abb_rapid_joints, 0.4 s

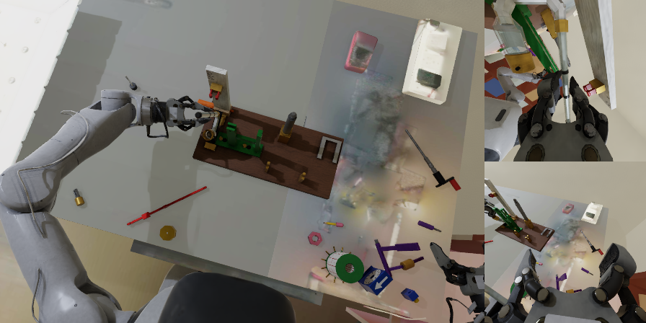R joints -92 -51 155 -122 0 -28 79, 353 -448 320, 89 37 -26, 38 -92 2, 121. L joints -8 -41 34 -64 -130 28 -61, 529 179 172, 24 -96 -13, 89 17 42, 13. Camera 242 4 1031, 21 6 -98, 26 -97 0
T_ROB_R: MoveAbsJ [-92.3,-50.7,154.9,-121.8,0.0,-27.9,79.4], vmax, fine, tool0;
T_ROB_R: g_MoveTo 120.6;
T_ROB_L: MoveAbsJ [-7.7,-41.5,34.1,-64.5,-130.2,28.2,-61.3], vmax, fine, tool0;
T_ROB_L: g_MoveTo 13.2;

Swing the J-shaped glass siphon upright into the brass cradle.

T_ROB_L: MoveAbsJ [-7.9,-42.9,34.4,-62.8,-132.1,33.3,-59.9], vmax, fine, tool0;
T_ROB_L: g_MoveTo 0.0;
